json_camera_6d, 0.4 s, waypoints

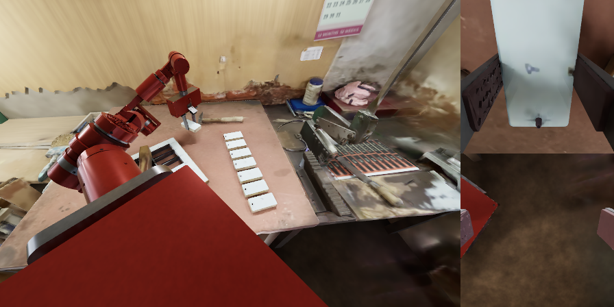R 505 377 221, 12 52 84, 99 3 -16, 94. L -207 -151 784, -1 67 74, -55 62 -56, 48. Base. Head 46 47. Camera 559, 1 -68 -74
{"right": {"position": [0.505, 0.377, 0.221], "rotation": [0.114, -0.851, 0.513, 0.986, 0.034, -0.164], "gripper": 0.094}, "left": {"position": [-0.207, -0.151, 0.784], "rotation": [0.835, 0.411, -0.367, -0.550, 0.615, -0.565], "gripper": 0.048}, "base": [0.000, 0.000, 0.000], "head": [0.798, 0.820]}

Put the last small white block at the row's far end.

{"right": {"position": [0.505, 0.377, 0.221], "rotation": [0.114, -0.851, 0.513, 0.986, 0.034, -0.163], "gripper": 0.094}, "left": {"position": [-0.112, -0.173, 0.803], "rotation": [0.984, 0.139, -0.111, -0.178, 0.721, -0.670], "gripper": 0.006}, "base": [0.000, 0.000, 0.001], "head": [0.798, 0.820]}
